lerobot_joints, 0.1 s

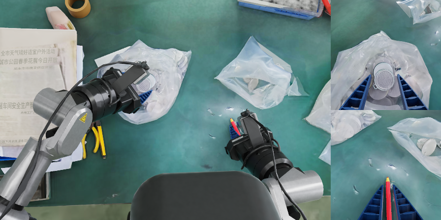R joints 24 -20 10 -119 155 -42 71, 293 -191 13, 62 26 -74, 38 -92 0, 18. L joints -18 30 -26 -98 -128 -52 -58, 412 57 60, 41 -59 -70, -82 -57 -1, 51. Camera 129 7 1117, 20 -1 -98, -4 -100 0
{"right_j1.pos": 24.2, "right_j2.pos": -19.7, "right_j3.pos": 9.7, "right_j4.pos": -118.7, "right_j5.pos": 155.2, "right_j6.pos": -41.5, "right_j7.pos": 71.3, "right_grip.pos": 18, "left_j1.pos": -18.1, "left_j2.pos": 29.7, "left_j3.pos": -25.5, "left_j4.pos": -98.0, "left_j5.pos": -127.8, "left_j6.pos": -51.6, "left_j7.pos": -58.2, "left_grip.pos": 50}

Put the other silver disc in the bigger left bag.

{"right_j1.pos": 24.2, "right_j2.pos": -19.7, "right_j3.pos": 9.7, "right_j4.pos": -118.7, "right_j5.pos": 155.2, "right_j6.pos": -41.5, "right_j7.pos": 71.4, "right_grip.pos": 20, "left_j1.pos": -18.0, "left_j2.pos": 29.7, "left_j3.pos": -25.5, "left_j4.pos": -98.2, "left_j5.pos": -127.9, "left_j6.pos": -51.7, "left_j7.pos": -58.3, "left_grip.pos": 50}
